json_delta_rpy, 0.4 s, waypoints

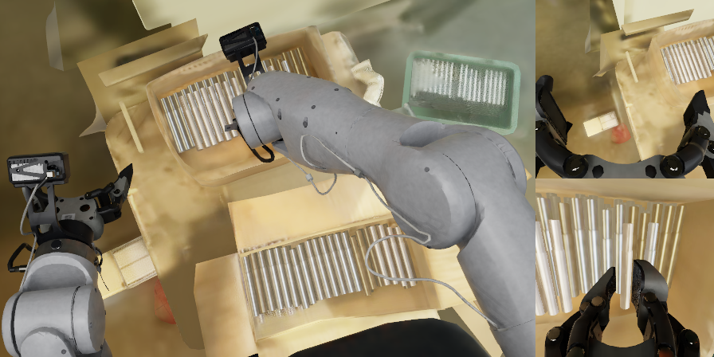R 553 -76 58, 38 -12 -92, 11 -98 17, 17. L 457 233 245, 81 -15 -56, -16 -99 2, 121. Camera 227 28 1170, 16 -4 -99, -26 -97 0

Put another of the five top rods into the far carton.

{"right": {"position": {"x": -41.2, "y": 0.7, "z": 60.0}, "rotation": {"roll": -0.1, "pitch": -0.1, "yaw": 0.1}, "grip": 0.13}}
